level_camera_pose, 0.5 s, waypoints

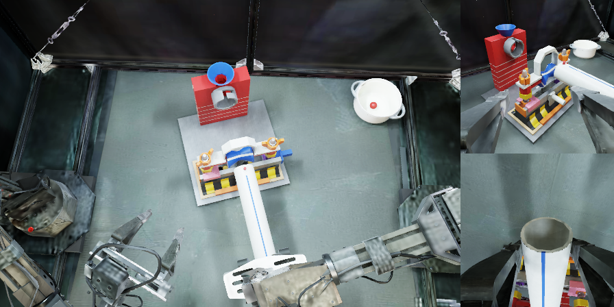R 72 800 70, 11 96 26, -96 16 -22, 43. L -122 698 129, 50 7 86, 87 -4 -50, 59. Camera 943, 0 93 36, 100 0 0
R518700267511596526404516478043 L469674282550507586587496450059

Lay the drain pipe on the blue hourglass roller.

R518700270511596527404517478000 L469674282550507586587496450060
